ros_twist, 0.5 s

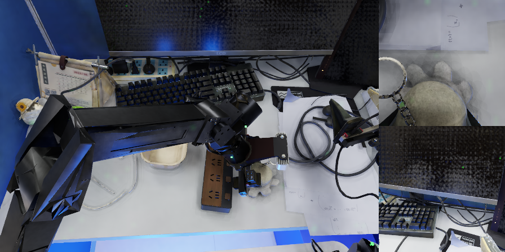R 283 -336 229, 97 26 -1, 26 -97 -1, 87. L 234 -175 41, -13 -58 -80, -98 21 1, 52. Camera -39 4 602, 60 -4 -80, -7 -100 0

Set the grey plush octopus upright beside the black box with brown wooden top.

right_twist: {linear: {x: 0.000, y: 0.000, z: 0.000}, angular: {x: 0.00, y: 0.00, z: 0.00}}
right_gripper: {position: 0.087}
left_twist: {linear: {x: -0.001, y: -0.008, z: 0.017}, angular: {x: -0.07, y: 0.00, z: -0.02}}
left_gripper: {position: 0.012}
